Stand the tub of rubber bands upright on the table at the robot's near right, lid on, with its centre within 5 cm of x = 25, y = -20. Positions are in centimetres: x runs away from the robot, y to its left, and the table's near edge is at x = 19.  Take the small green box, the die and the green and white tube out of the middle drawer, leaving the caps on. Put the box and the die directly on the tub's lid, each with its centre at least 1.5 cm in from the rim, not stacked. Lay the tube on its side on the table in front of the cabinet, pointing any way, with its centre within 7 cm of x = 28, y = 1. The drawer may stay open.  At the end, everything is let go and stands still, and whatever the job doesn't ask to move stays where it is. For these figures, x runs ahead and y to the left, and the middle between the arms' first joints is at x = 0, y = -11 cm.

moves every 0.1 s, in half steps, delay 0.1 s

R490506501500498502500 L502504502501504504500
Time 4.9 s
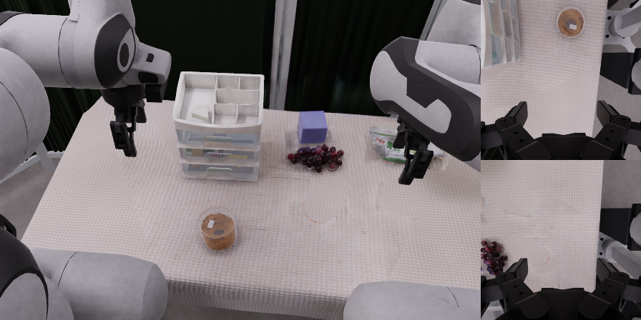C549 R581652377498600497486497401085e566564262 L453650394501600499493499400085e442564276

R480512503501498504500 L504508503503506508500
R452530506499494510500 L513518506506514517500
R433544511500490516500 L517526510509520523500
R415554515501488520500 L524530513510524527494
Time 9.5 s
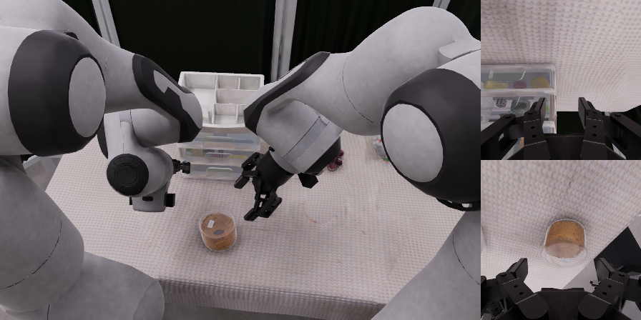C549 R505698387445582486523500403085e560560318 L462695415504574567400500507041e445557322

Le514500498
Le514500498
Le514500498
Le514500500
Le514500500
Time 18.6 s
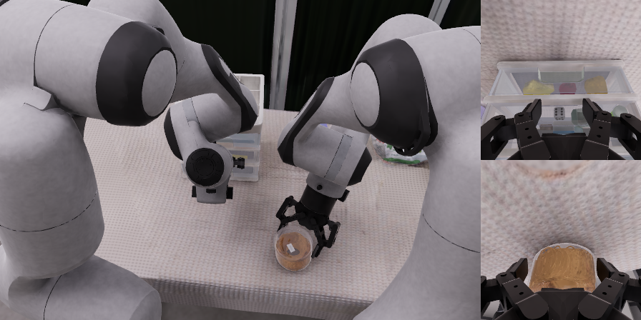C549 R538722371466582454580499440085e560569339 L492705426504574567400500507053e459564342

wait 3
L499498496
L499498492
L500498482
L499498476
L497500464
L498500458
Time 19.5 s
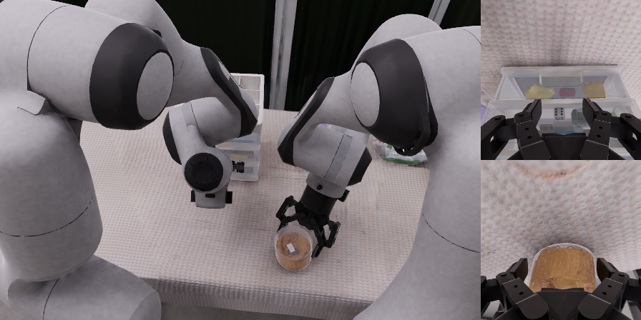C549 R538722371466582454580499440085e560569339 L492705421505575566400500507053e458563339

L498500454
L498498454
L498498454
L498498454
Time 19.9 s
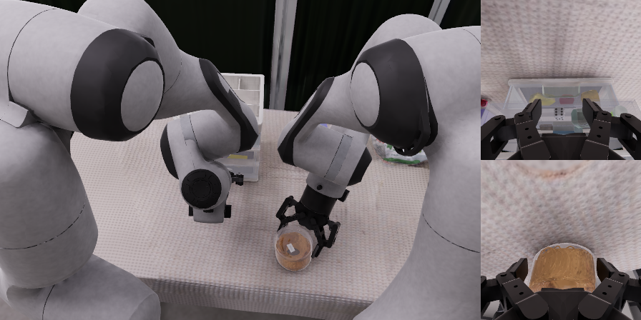C549 R538722371466582454580499440085e560569339 L491705412505575566400500507053e457561334

L498500454
L498500454
L498500454
L498498456
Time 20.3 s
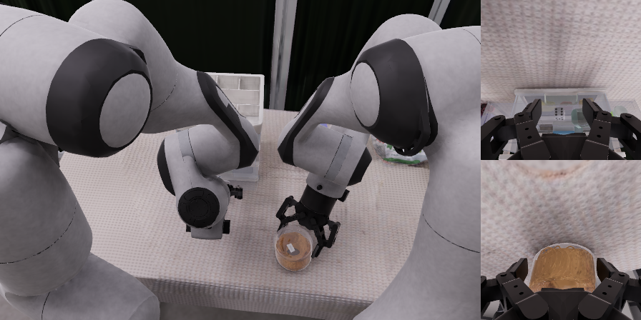C549 R538722371466582454580499440085e560569339 L491705402505575566400500507053e455559328

L499498462
L498500470
L500500482
L501500490
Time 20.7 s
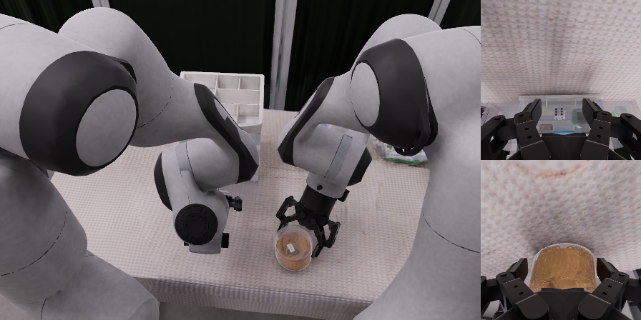C549 R538722371466582454580499440085e560569339 L490705396505574567400500507053e454558324

L501500496500500500487
L500500498500500500487
L500500498500500500490
hold
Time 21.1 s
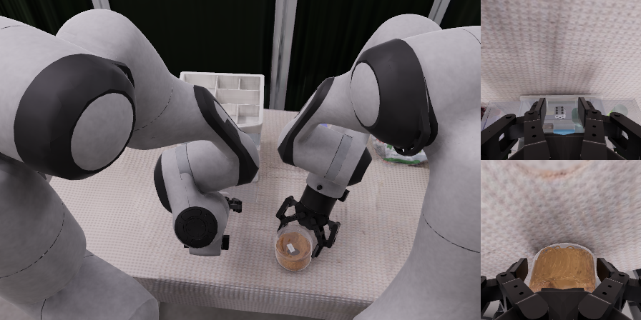C549 R538722371466582454580499440085e560569339 L490705395505574567400500507040e453558323

L500504498
L500500500
hold
hold
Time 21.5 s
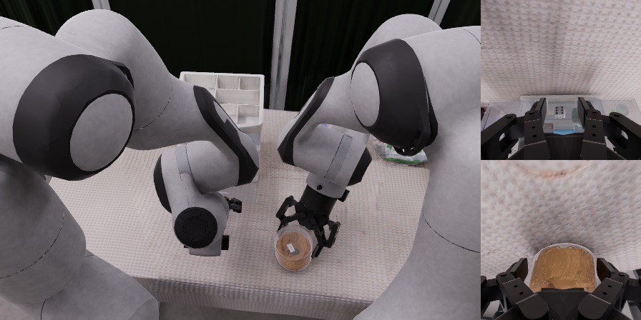C549 R538722371466582454580499440085e560569339 L490705395505574567400500507040e453558322

hold
R505498505 L499494494
R510496511 L498488488
R517492524 L495476476
R523488533 L492468467
R522460531 L476460473496498501500
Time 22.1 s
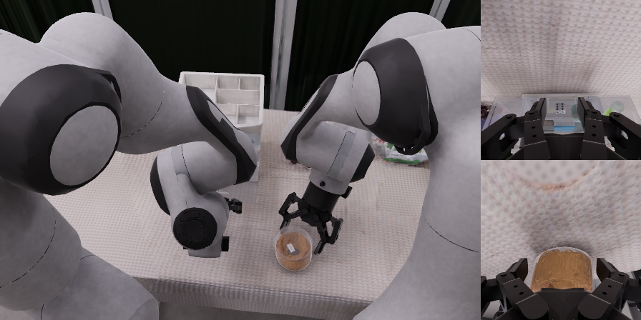C549 R541721375466582454580500440085e561568337 L490701391505574567400500507040e449557316

R515436522 L462456485492498501500
R500414514500498500500 L429452516480496503500
R492412513502496500500 L408448535472494502500
R468424516514482496495 L391460545478490501500
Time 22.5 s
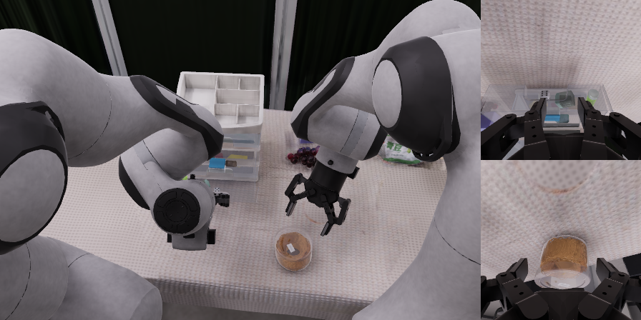C549 R542706379466582454581501442085e564564329 L478691393503581558400500504040e443557303

R445428526523468493495 L389476543486488502500
R419434527529462492493 L388496535494486501500
R417442527527464492500 L392502537496486501500
R418462535527468492494 L390506541498486500500
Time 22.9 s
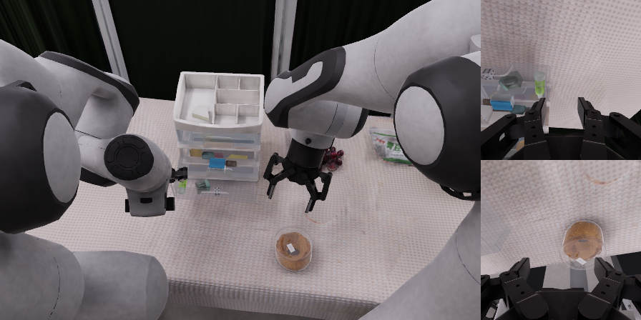C549 R528692385480591464594507465076e563560318 L454688401496584553400500494040e442557303

R408472539525468493500 L392506541498486498500
R396488540525466493500 L390504539500486498500
R395498542525468493500 L390504541500486500500
R393506547527468492495 L408504537500488500500
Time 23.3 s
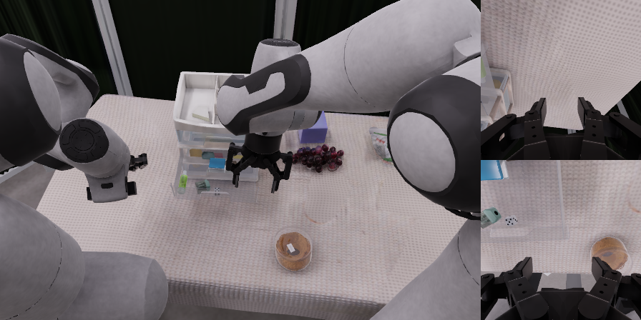C549 R507688393492598480599506491074e558560318 L431688409490584553402500482040e437557312

R391504545525468493495 L421506529498490500500
R401500542523472493495 L448506519
R411500540522474495500 L465504513500496500500
R441502528514482496500 L489504506
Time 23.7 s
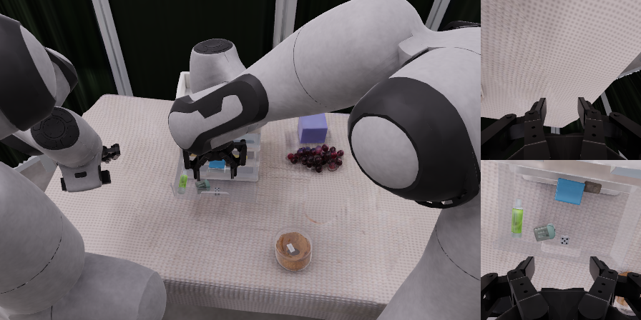C549 R487688401499600496599502515067e551563323 L419688414488585552403500477040e434558319

R464502517508490497500 L496504501
R487500508 L498504498
R494498503 L496502499
hold
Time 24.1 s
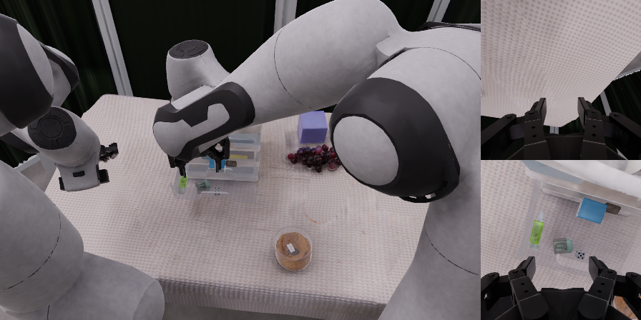C549 R482689403500600499598500520067e548565326 L419688414488585552403500477040e433558320

hold
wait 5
R501504506502496500495
R499510508504492501495
R498524516506484503484
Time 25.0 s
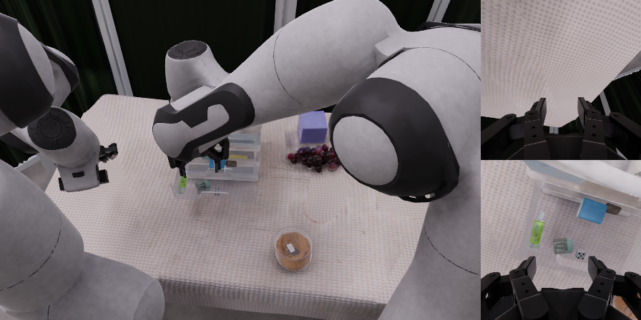C549 R482689404500600501598499522061e547566327 L419689414488585552403500477040e433558320

R501534522508478503488
R502544516506488501491
R501548506
R498540498
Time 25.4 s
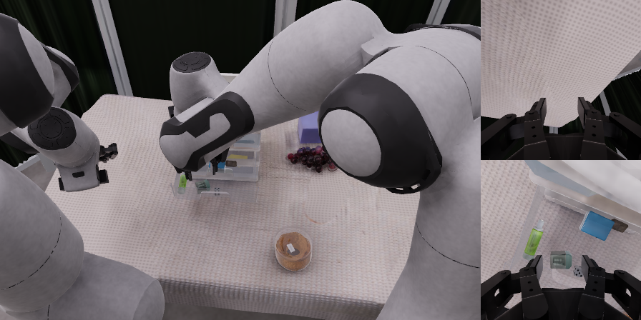C549 R482698406499600504595499530049e546568331 L419689414488585552403500477040e433558320

R498532500
R500518500
R502512502
R502506502502500502460
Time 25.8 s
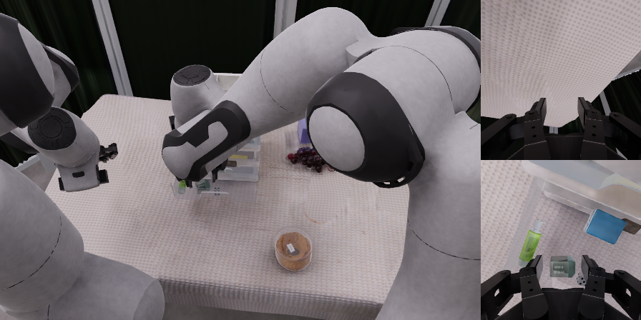C549 R482703406499600504595499530049e544570333 L419689414488585552403500477040e433558320

R502502500502500502460
R502502498500500500460
R502500500500500500464
R500498500500500500469
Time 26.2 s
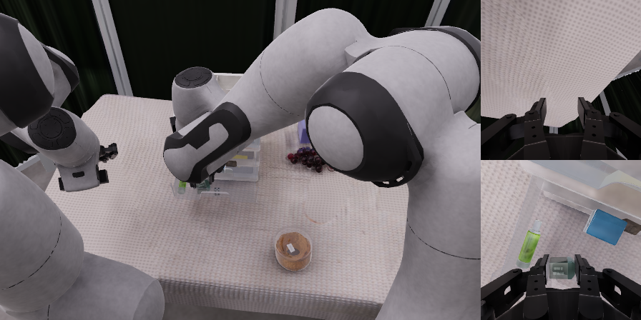C549 R482703406499600505595500530031e544570333 L419689414488585552403500477040e433558320

R500498500500500500469
R500490502500500500469
R501480506
R501448504
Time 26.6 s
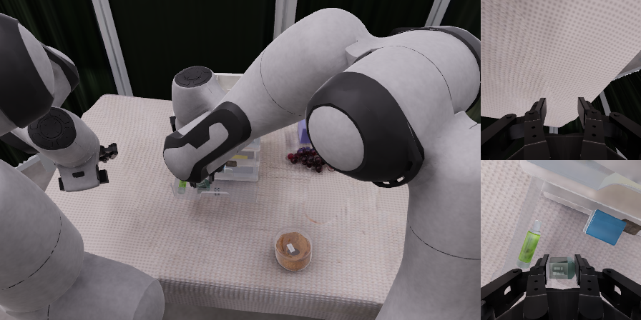C549 R482701407499600505595500530031e545569332 L419689414488585552403500477040e433558320

R502424502
R502428498
R499452496
R500488498
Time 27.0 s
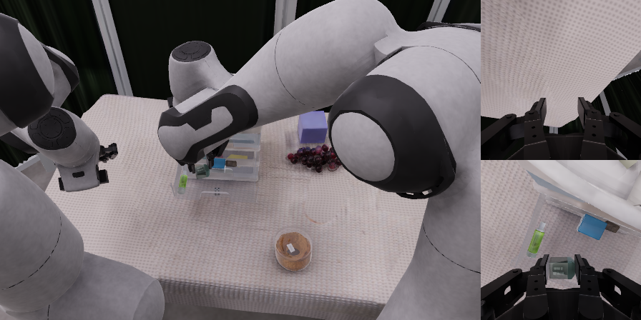C549 R482688407499600505595499530031e548565327 L419689414488585552403500477040e433558320

hold
hold
hold
hold
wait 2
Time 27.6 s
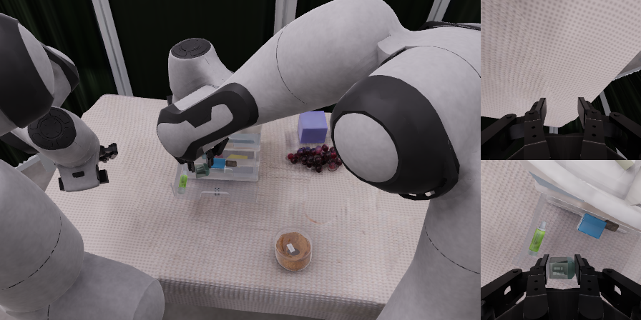C549 R482688407499600505595500530031e549565326 L419689414488585552403500477040e433558320

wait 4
R513500488500504500490
R527500478500510500490
R560498454500524500490
R583496438502534500490
R597498426502538500490
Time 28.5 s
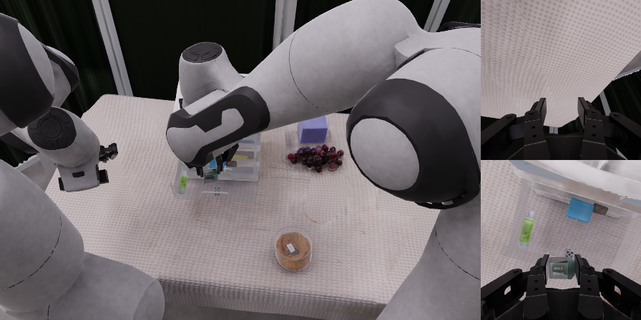C549 R493687399500600504599499515031e554562319 L419689414488585552403500477040e433558320

R595498427502538502490
R589506430502538502490
R588510434502536500490
R584520434502534500490
